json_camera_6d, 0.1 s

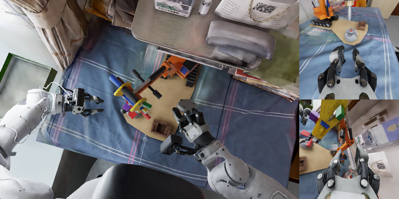R 89 20 849, -54 -78 31, 41 -57 -72, 40. L -197 26 1129, 97 4 24, 0 99 -16, 23. Camera 1192, 0 -16 -99
{"right": {"position": [0.089, 0.020, 0.849], "rotation": [-0.733, 0.265, -0.627, 0.408, -0.566, -0.716], "gripper": 0.040}, "left": {"position": [-0.197, 0.026, 1.129], "rotation": [0.243, -0.155, -0.958, -0.004, 0.987, -0.161], "gripper": 0.023}}

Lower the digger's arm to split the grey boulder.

{"done": true}
